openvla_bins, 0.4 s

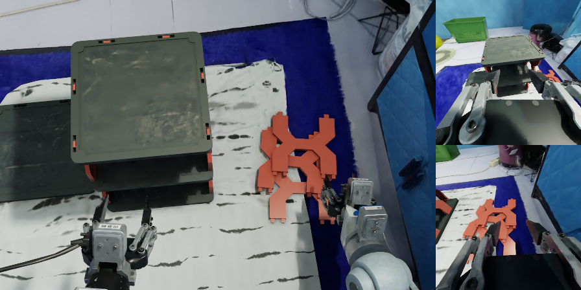R 257 68 1139, -2 -53 85, 100 -1 2, 57. L -142 87 845, 4 -69 72, 100 5 -1, 60. Camera 1188, 0 -37 -93

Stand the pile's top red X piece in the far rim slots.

126 111 161 126 133 140 142 136 95 117 124 129 129 150
